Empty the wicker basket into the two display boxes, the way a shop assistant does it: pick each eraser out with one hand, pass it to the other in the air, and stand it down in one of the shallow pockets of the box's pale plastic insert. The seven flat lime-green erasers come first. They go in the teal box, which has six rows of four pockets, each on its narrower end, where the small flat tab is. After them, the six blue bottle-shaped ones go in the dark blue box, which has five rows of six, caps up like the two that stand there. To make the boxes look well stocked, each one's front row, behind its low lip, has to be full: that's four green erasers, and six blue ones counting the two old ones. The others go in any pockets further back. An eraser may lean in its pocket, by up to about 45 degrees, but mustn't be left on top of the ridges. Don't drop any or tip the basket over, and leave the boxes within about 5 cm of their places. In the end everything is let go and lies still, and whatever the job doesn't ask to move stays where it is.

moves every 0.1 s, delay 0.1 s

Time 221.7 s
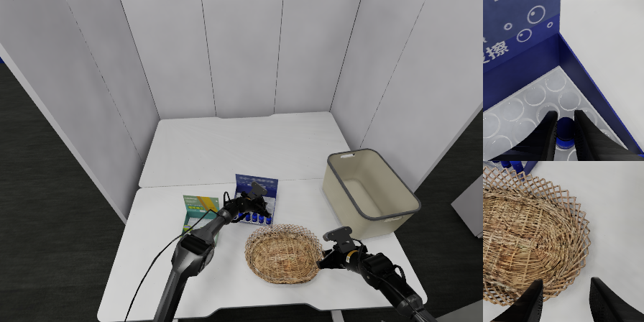C546 R570698337481582555595502530038 L522729408552569550568502427014

L499502502
L499502502
L499502502
L499502502
L499502502
L499502501
L499502501
L498502501
L499502500
L499502500
L498502500
L498502500500500500514
L498502500500500500513
L498502500500499500510
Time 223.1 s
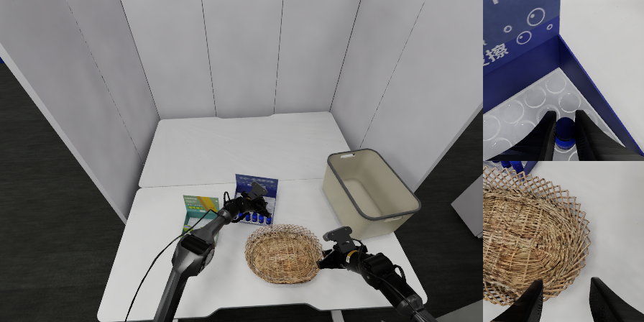C546 R570698337481582555595502530038 L523729408553568551568502427021

L498502500
L498501501
L498501500
L498490500
L498478500
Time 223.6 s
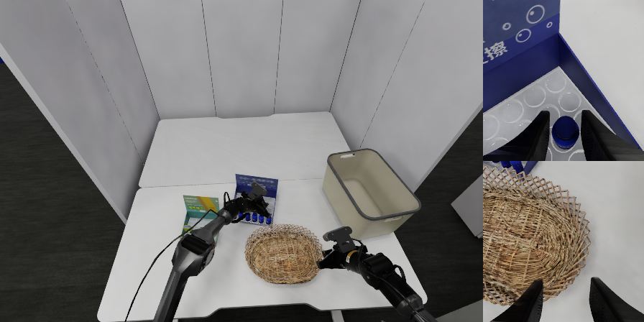C546 R570698337481582555595502530038 L522730408552568551568502427026

L498459497
L498440495499500500500
L494440478
L489450461498500500500
L486466447
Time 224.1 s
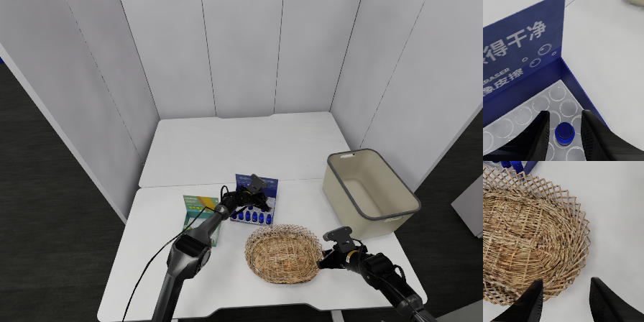C546 R570698337481582555595502530038 L521715405552569550569501428026

L487477442
L488481446501500499534
L488481451503500499534
L490483462504500499521
L492484470504500499500
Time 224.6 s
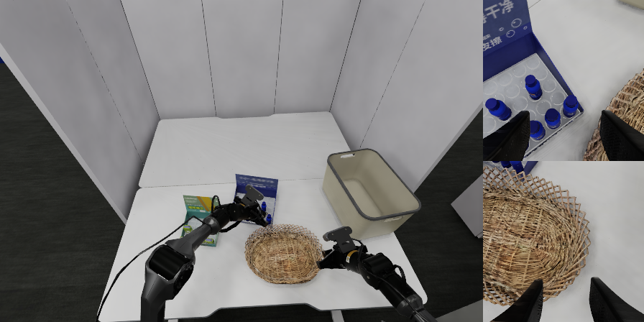C546 R570698337481582555595502531038 L515706383551571549569500427058

L495488480503500499500
L497491486
L498493492
L499494495
L500495497
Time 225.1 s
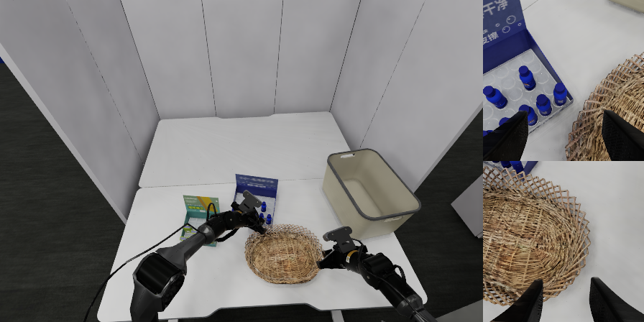C546 R570698337481582555595502530038 L514704377552569550569502427060

L500495498
L500496498
L500496498
L500496498
L500496498
L500496498
L500496498
L500497499
hold
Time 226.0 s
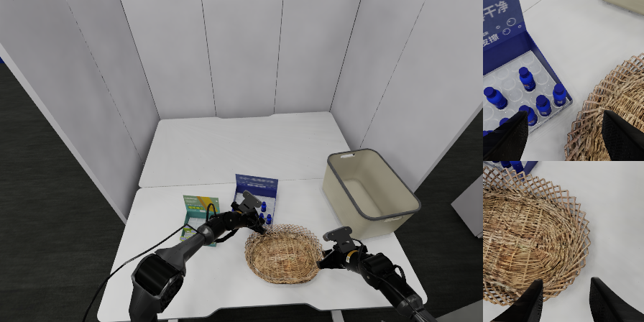C546 R570698337481582555595502531038 L514703376552569551569502427060

hold
hold
hold
hold
hold
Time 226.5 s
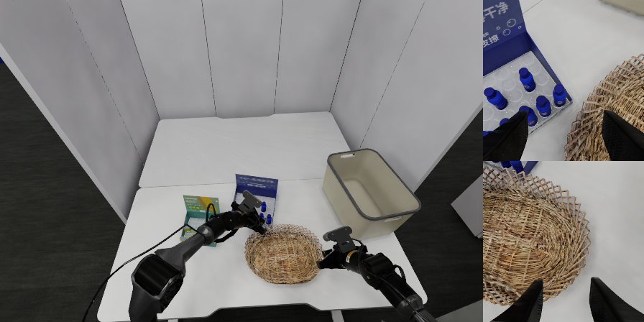C546 R570698337481582555595502531038 L514702376552568551569502427060

hold
hold
hold
hold
hold
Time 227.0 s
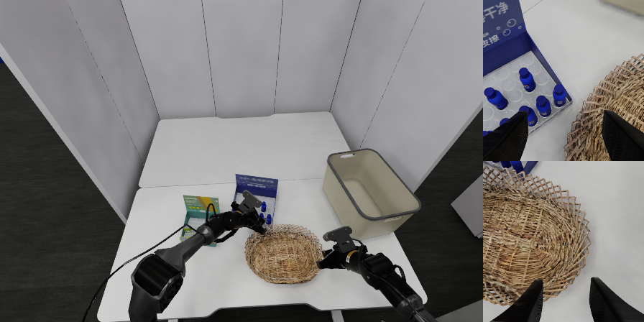C546 R570698337481582555595502531038 L514702376552568551569502427060

hold
hold
hold
hold
hold
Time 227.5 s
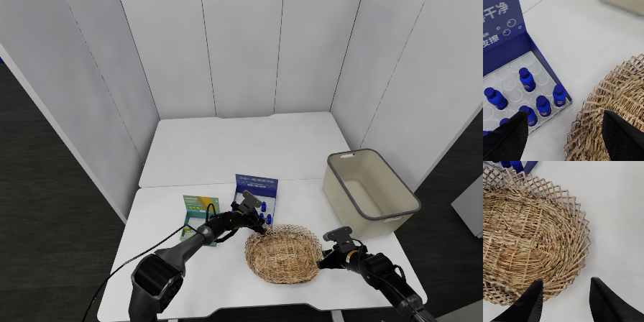C546 R570698337481582555595502531038 L514702376552568551569502427060

done
